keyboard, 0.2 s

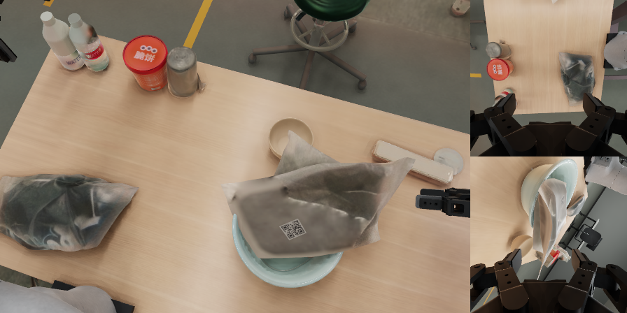R 327 671 188, -87 44 23, -50 -78 -39, 64. L -250 389 323, 1 100 2, -30 2 -96, 85. Camera 872, 0 93 37, 100 0 0

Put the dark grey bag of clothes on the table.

R> a24 f12 w6 x1
